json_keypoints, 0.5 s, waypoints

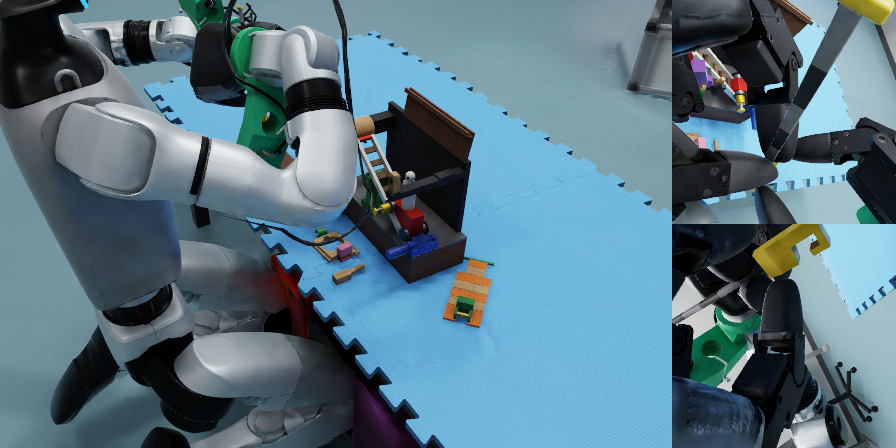R 224 36 252, 66 45 -60, -70 65 -29, 25, tips 6 69 125, 3 103 118, -42 46 51. L 231 52 257, -58 -77 -28, -71 64 -29, 2, tips -3 -86 123, -3 -95 120, -46 -48 60. Camera -94 -681 655, 41 67 -62, 85 -53 0
{"right": {"points": [144.9, -17.8, 324.1, 240.2, 21.8, 258.9, 208.5, 51.0, 245.8], "thumb": [6.2, 69.3, 125.4], "index": [3.2, 103.3, 118.4], "middle": [-42.2, 45.9, 51.0]}, "left": {"points": [300.9, 144.0, 290.5, 223.5, 59.2, 254.0, 239.1, 45.1, 260.4], "thumb": [-2.6, -86.0, 123.2], "index": [-3.4, -94.8, 119.6], "middle": [-46.1, -47.8, 60.0]}}

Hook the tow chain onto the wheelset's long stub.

{"right": {"points": [149.5, -13.6, 316.3, 244.3, 26.1, 251.2, 216.6, 52.1, 239.0], "thumb": [6.4, 70.2, 125.2], "index": [3.4, 102.5, 118.2], "middle": [-42.2, 45.9, 50.9]}, "left": {"points": [300.8, 144.1, 290.2, 224.1, 58.6, 254.0, 238.3, 45.7, 259.8], "index": [-3.5, -95.0, 119.7]}}
